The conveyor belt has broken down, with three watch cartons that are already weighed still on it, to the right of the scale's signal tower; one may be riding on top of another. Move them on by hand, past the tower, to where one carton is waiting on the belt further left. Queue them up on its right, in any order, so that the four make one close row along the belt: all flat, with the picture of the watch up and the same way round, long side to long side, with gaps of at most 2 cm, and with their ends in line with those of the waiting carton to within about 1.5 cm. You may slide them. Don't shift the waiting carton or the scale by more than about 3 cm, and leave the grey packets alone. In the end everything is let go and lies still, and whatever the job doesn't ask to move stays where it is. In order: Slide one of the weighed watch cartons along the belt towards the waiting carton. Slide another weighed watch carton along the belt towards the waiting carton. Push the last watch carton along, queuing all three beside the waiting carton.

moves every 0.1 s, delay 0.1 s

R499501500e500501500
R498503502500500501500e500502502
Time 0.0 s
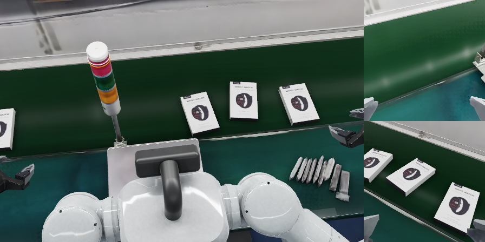C558 R616752408454556569582496558079e605737301 L390757380524558578595501470079e414750269

R495506504500499502500e500505504
R492510506500498504500e500508506
R489512508500497505500e499510508
R485514510500497505500e499512510
R481516513500496506500e498513512
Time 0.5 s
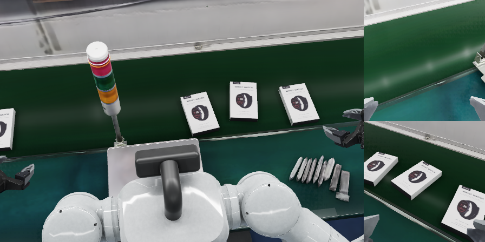C558 R611757411448553567579502561079e605741304 L390757380524558578595501470079e414750269

R477518515500495507500e498515514
R474519517500494507500e498516517
R470518519500494507500e497517519
R465518521500493507500e497517521
R461518522500491507500e496517524
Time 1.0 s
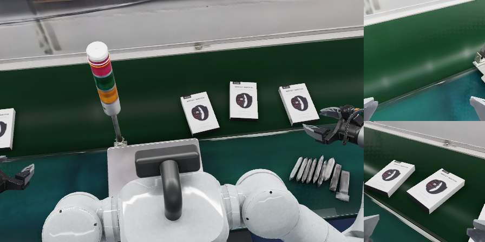C558 R599766419437547561573510568079e604748311 L390757380524558578595501470079e414750269

R457517522500490507500e496516527
R453514523501489506500e495515528
R449512523501488505500e495514531
R447510522500488505500e495512533
R445508521500487504500e494510534
